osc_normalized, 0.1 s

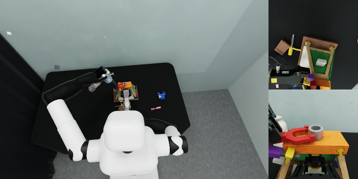R 530 18 100, 98 5 -18, 5 -100 2, 28. L 513 83 183, 13 -33 -93, 93 36 0, 13. Camera -132 -21 1238, 50 -3 -87, -6 -100 0

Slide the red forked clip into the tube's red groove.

[-0.002, 0.000, 0.008, 0.000, 0.000, 0.000, 1.00, 0.000, 0.000, 0.000, 0.000, 0.000, 0.000, 1.00]
